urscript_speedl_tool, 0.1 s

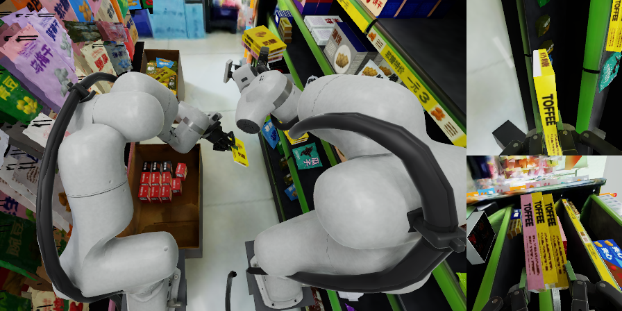R 142 475 740, 21 0 98, 0 -100 0, 48. L 63 897 623, 74 67 -10, 67 -72 14, 18. Camera 1383, 5 84 55, 100 -6 0

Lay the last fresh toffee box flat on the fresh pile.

speedl(in_tool([0.000, 0.000, 0.000, 0.00, 0.00, 0.00]), a=5) # right
rq_move(225) # right
speedl(in_tool([0.049, 0.121, 0.062, -0.47, 0.10, 0.01]), a=5) # left
rq_move(254) # left
